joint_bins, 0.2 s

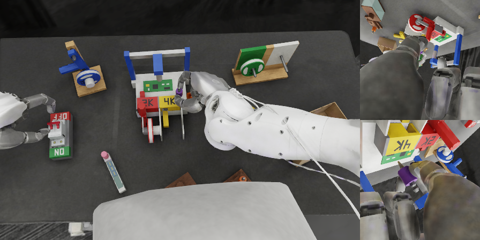R joints 85 -27 -30 86 -57 -30 -32, 528 26 113, 20 58 -79, -94 33 1, 15, tips -37 -81 196, -35 -104 194, -16 -72 106, 1 -77 95, 21 -84 84. L joints 80 -93 -11 108 -94 -3 18, 403 314 229, 18 -37 -91, 95 -15 26, 33, tips -46 74 198, -44 117 198, -17 71 106, 1 78 96, 18 81 87. Camera 158 26 840, 37 0 -93, -1 -100 0

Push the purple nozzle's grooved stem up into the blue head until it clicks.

131 146 118 105 148 128 142 0 128 128 128 128 128 128 128 128 128 128 128 128 128 128 128 128 128 128 128 128 128 128 91 128 128 128 128 128 128 128 128 128 128 128 128 128 128 128
